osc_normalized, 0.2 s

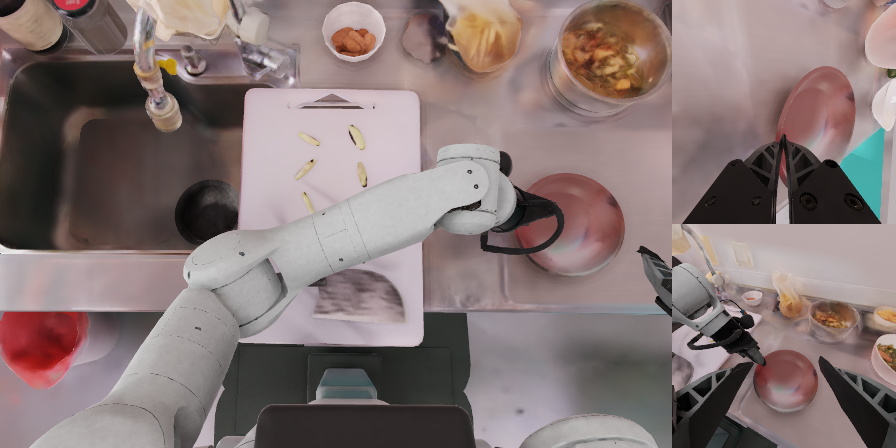R 253 -400 260, 74 33 -58, 39 -92 -3, 82. L 328 -289 54, 4 -56 -83, -12 -83 55, 3. Camera 140 11 861, 21 1 -98, 1 -100 -1

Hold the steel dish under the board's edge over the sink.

[0.000, 0.000, 0.000, 0.000, 0.000, 0.000, -1.00, 0.000, 0.013, 0.079, 0.000, 0.000, 0.000, 1.00]
